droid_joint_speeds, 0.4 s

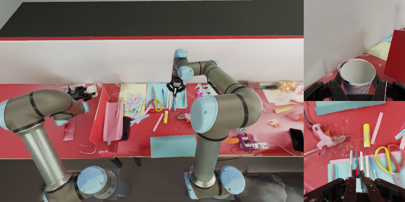R joints 96 -65 91 -103 -87 15, 551 -112 116, -22 3 -97, 15 99 0, 11. L joints 115 -42 106 -191 -150 -129, 622 500 58, 62 -67 -40, -73 -68 0, 66. Camera -86 38 1041, 53 1 -85, 0 -100 -1

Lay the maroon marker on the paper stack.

[-0.01, 0.11, -0.07, -0.04, 0.00, -0.01, 1.00, 0.00, 0.00, 0.00, 0.00, 0.00, 0.00, 0.00]
